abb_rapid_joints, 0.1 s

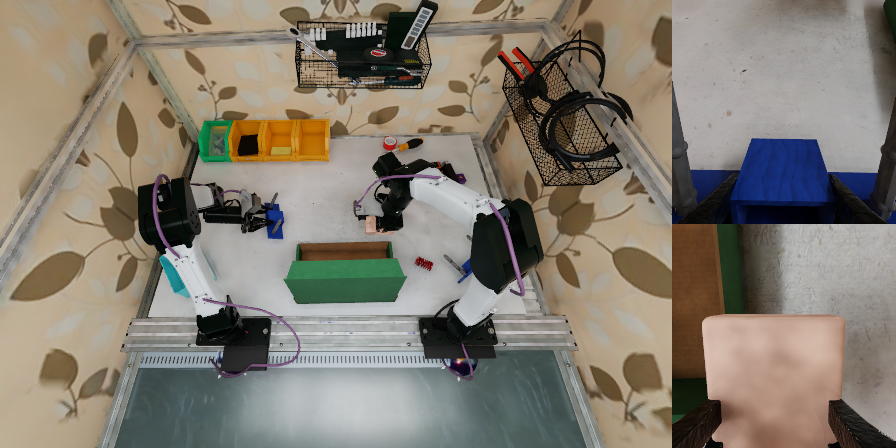R joints 29 101 76 -59 -12 -60, 287 -108 109, 1 24 -97, 100 -1 1, 42. L joints 15 123 67 -41 65 97, 360 245 45, 19 -88 -43, -98 -21 2, 44. Camera -114 -4 840, 49 3 -87, 0 -100 -4
T_ROB_R: MoveAbsJ [28.7,100.9,76.5,-58.6,-11.9,-59.7], vmax, fine, tool0;
T_ROB_R: g_MoveTo 41.6;
T_ROB_L: MoveAbsJ [14.5,123.0,67.0,-41.5,65.2,96.6], vmax, fine, tool0;
T_ROB_L: g_MoveTo 43.9;

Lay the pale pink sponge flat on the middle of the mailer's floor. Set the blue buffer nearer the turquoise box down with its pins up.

T_ROB_R: MoveAbsJ [38.5,98.6,73.1,-58.8,-13.3,-63.5], vmax, fine, tool0;
T_ROB_R: g_MoveTo 35.5;
T_ROB_L: MoveAbsJ [14.2,124.0,65.4,-39.7,68.7,97.0], vmax, fine, tool0;
T_ROB_L: g_MoveTo 38.5;
